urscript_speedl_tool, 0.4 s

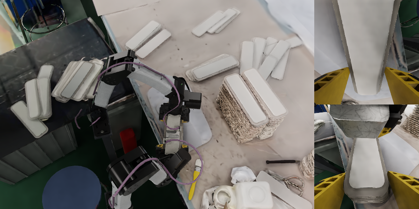R 64 1203 519, 10 54 84, 99 -9 -6, 82. L 72 1186 645, -1 100 0, -100 -1 7, 75. Camera 1225, 0 85 52, 100 0 0

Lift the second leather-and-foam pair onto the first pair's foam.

speedl(in_tool([-0.001, 0.001, -0.001, 0.00, 0.00, 0.00]), a=5) # right
rq_move(39) # right
speedl(in_tool([-0.044, 0.001, -0.014, 0.00, 0.00, 0.00]), a=5) # left
rq_move(60) # left
